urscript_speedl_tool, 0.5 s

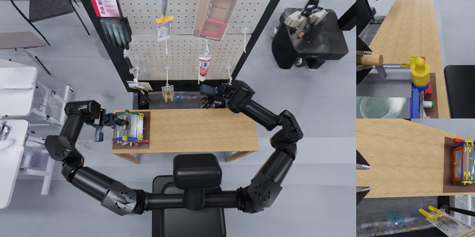R 149 1042 437, -50 87 -3, -6 0 100, 25. L -316 1095 335, 69 72 1, -72 69 -2, 14. Camera 1354, 0 95 32, 100 0 0

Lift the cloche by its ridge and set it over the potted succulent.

speedl(in_tool([0.000, 0.000, 0.000, 0.00, 0.00, 0.00]), a=5) # right
rq_move(194) # right
speedl(in_tool([-0.001, 0.010, 0.011, 0.00, 0.00, 0.00]), a=5) # left
rq_move(255) # left
